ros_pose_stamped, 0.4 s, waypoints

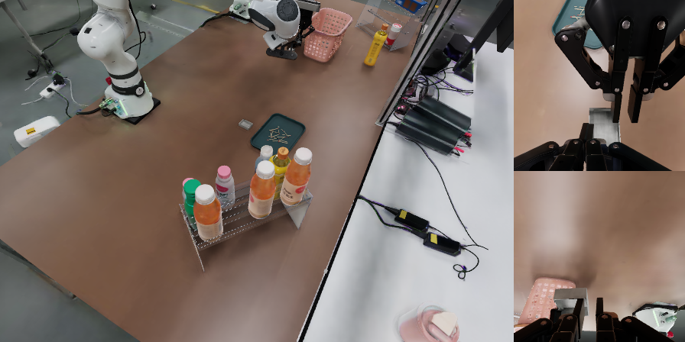R 468 -33 222, -20 67 -72, -96 -29 0, 16. L 499 8 221, 7 -41 -91, -96 -28 5, 1. Camera 888 -1139 884, -24 54 -81, 87 49 6
right_pose: {position: {x: 0.4683, y: -0.0329, z: 0.2216}, orientation: {x: -0.744, y: 0.553, z: 0.301, w: 0.224}}
right_gripper: {position: 0.0155}
left_pose: {position: {x: 0.4991, y: 0.0079, z: 0.2210}, orientation: {x: 0.786, y: -0.580, z: 0.155, w: 0.148}}
left_gripper: {position: 0.0011}

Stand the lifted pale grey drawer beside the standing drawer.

right_pose: {position: {x: 0.4715, y: -0.0285, z: 0.2221}, orientation: {x: -0.740, y: 0.556, z: 0.303, w: 0.226}}
right_gripper: {position: 0.0158}
left_pose: {position: {x: 0.4993, y: 0.0080, z: 0.2209}, orientation: {x: 0.785, y: -0.581, z: 0.156, w: 0.149}}
left_gripper: {position: 0.0008}
